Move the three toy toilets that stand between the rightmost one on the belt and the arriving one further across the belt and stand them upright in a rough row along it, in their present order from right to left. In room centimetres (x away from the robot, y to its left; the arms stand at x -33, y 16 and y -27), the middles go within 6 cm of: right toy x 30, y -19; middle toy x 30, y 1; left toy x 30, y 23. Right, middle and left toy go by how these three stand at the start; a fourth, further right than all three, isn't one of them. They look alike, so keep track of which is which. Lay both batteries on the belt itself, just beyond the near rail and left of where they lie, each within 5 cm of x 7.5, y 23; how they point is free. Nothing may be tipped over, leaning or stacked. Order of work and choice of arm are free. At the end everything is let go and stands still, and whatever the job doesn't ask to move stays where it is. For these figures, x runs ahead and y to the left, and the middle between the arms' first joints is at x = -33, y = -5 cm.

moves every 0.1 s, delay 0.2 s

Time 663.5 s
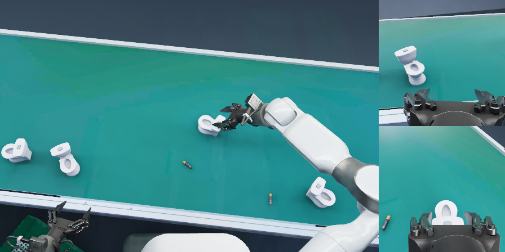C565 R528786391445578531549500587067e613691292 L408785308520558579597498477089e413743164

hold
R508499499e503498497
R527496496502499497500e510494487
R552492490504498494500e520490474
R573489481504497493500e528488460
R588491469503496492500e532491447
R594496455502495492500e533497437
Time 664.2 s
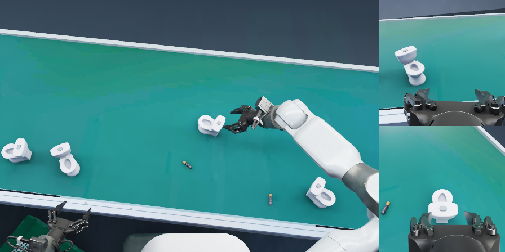C565 R541785387449580531546495589067e618689284 L408785308520558579597498477089e413743164

R589504440500495493500e531506430
R577514428498495495500e526517426
R558522421496493498500e520529429
R538530420495491500500e512538435
R519533426495491501500e505544444
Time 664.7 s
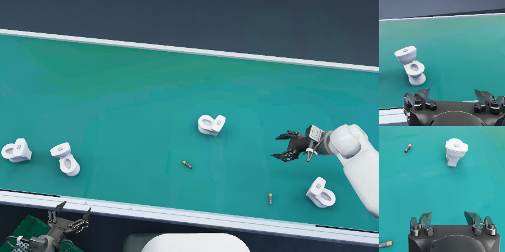C565 R583788357457587524532490594067e631691254 L408785308520558579597498477089e413743164

R504535433494491502500e499544454
R491529448496491503500e496543466
R487520467498493503500e494535477
R489512481499495502500e496522487
R494504493e498509495
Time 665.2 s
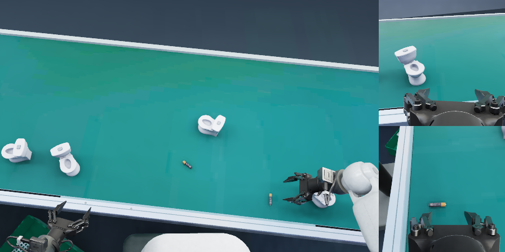C565 R589805321453588506513500599067e633710230 L408785308520558579597498477089e413743164

hold
hold
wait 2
R494511499500501500500
R487522498
R485523496
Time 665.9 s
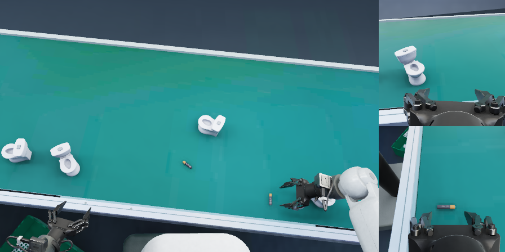C565 R587807320452588506512500599067e632714228 L408785308520558579597498477089e413743164

R489518499
R492514501
R495512501
R498507502500501500490e501496506
R499504502500501500490e500501502
